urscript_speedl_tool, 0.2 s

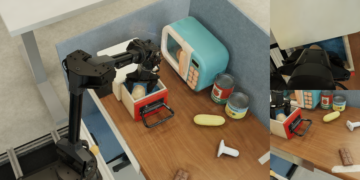R 13 814 667, -24 97 -5, 95 25 17, 48. Camera 893, 0 78 63, 100 0 0

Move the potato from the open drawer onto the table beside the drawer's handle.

speedl(in_tool([-0.001, 0.007, 0.024, 0.01, -0.01, 0.00]), a=5)
rq_move(0)
